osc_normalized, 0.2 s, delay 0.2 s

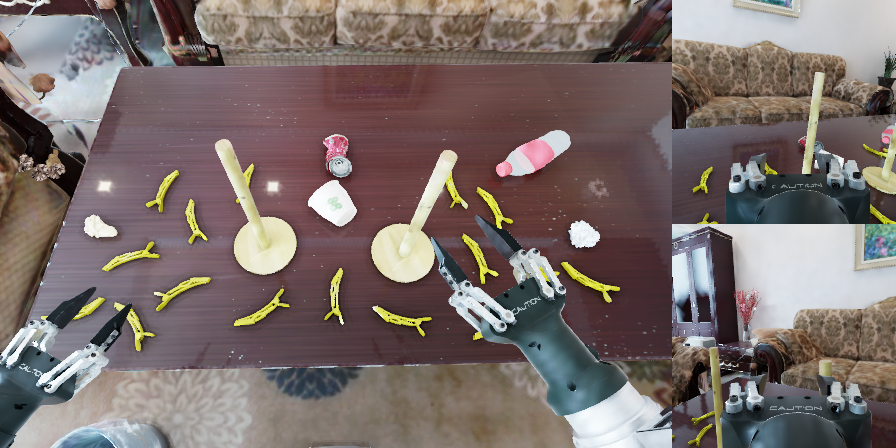R 471 -145 347, 89 45 -6, 45 -89 -3, 63. L 421 295 252, 89 -40 -23, -38 -92 11, 63. Camera 302 0 707, 45 -1 -89, -1 -100 1

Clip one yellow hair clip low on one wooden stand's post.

[0.153, 0.302, 0.005, -0.093, 0.102, 0.264, 0.00, 0.066, 0.108, -0.259, 0.179, 0.130, -0.305, 0.00]
